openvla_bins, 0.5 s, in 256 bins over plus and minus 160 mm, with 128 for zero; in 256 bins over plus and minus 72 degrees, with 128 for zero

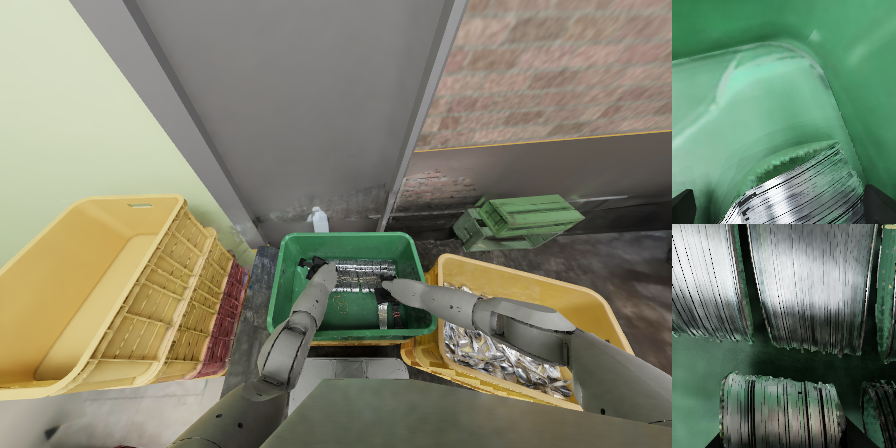R 238 386 965, 1 60 80, 99 -9 6, 41. L -139 248 1050, -49 15 86, 32 -88 34, 81. Base. Camera 1285, 0 -60 -80

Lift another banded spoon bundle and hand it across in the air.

128 128 128 128 128 128 0 121 135 123 128 128 128 228 128 128 128
